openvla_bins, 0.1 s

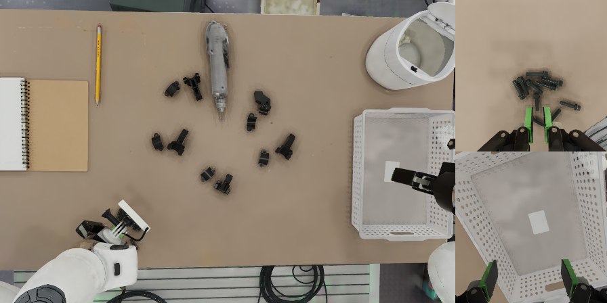R 385 63 702, -6 -5 100, 95 30 7, 83. L -256 190 768, -5 -5 100, 73 68 7, 14. Camera 803, 6 5 -100

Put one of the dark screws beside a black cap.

128 128 128 128 128 128 255 127 128 133 128 128 128 43
